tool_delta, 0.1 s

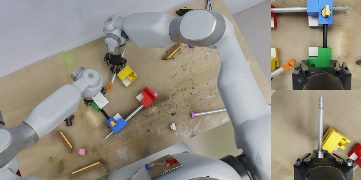R -90 1169 341, -7 96 -26, 94 -2 -33, 13. L -169 1201 226, -1 100 0, -76 -1 -65, 66. Camera 1239, 0 98 22, 100 0 0

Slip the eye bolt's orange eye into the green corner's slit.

R505488520500501501494 L500500500500500500459
